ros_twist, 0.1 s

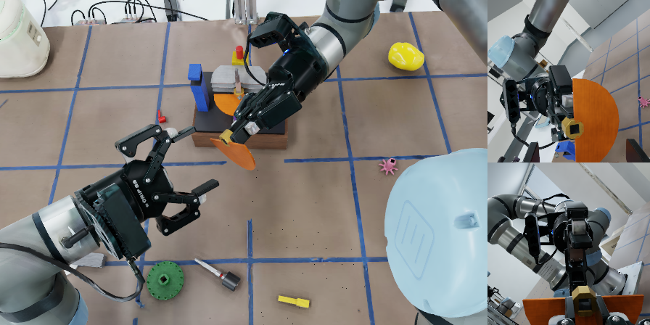R 437 5 337, -74 67 -4, 50 51 -69, 22. L 403 50 342, 58 -79 -21, -66 -30 -69, 81. Camera 177 -28 802, 42 4 -91, -1 -100 -5

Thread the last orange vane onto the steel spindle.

right_twist: {linear: {x: 0.027, y: 0.000, z: 0.017}, angular: {x: -0.10, y: 0.00, z: -0.05}}
right_gripper: {position: 0.010}
left_twist: {linear: {x: 0.026, y: 0.042, z: 0.035}, angular: {x: 0.15, y: 0.12, z: 0.00}}
left_gripper: {position: 0.081}
